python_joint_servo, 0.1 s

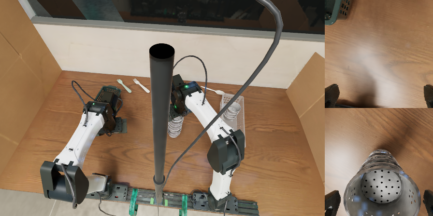R joints 32 109 105 -75 -1 -1, 344 -46 202, 17 11 -98, 51 -86 0, 91. L joints -5 74 66 -72 -3 -17, 239 244 177, 15 5 -99, 23 -97 -1, 92. Camera -112 -8 930, 56 4 -83, 9 -100 2
right.servo_j([0.561, 1.901, 1.841, -1.307, -0.023, -0.012])
right.gripper.move(0.091)
left.servo_j([-0.082, 1.300, 1.148, -1.260, -0.052, -0.288])
left.gripper.move(0.092)

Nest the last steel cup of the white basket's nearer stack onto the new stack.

right.servo_j([0.560, 1.906, 1.864, -1.324, -0.023, -0.013])
right.gripper.move(0.092)
